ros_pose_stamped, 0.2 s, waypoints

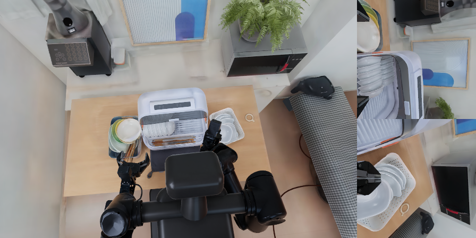R 348 -188 174, 62 -44 -65, -49 -86 12, 2. L 257 229 279, 95 -16 -26, -16 -99 -1, 107. Camera 44 30 1294, 32 -2 -95, -9 -100 -2
right_pose: {position: {x: 0.3483, y: -0.1879, z: 0.1744}, orientation: {x: 0.883, y: -0.209, z: 0.389, w: 0.158}}
right_gripper: {position: 0.0024}
left_pose: {position: {x: 0.2568, y: 0.2292, z: 0.2789}, orientation: {x: 0.791, y: -0.067, z: 0.606, w: 0.048}}
left_gripper: {position: 0.1066}

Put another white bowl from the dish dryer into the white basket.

right_pose: {position: {x: 0.3631, y: -0.2234, z: 0.1725}, orientation: {x: 0.860, y: -0.317, z: 0.364, w: 0.165}}
right_gripper: {position: 0.0000}
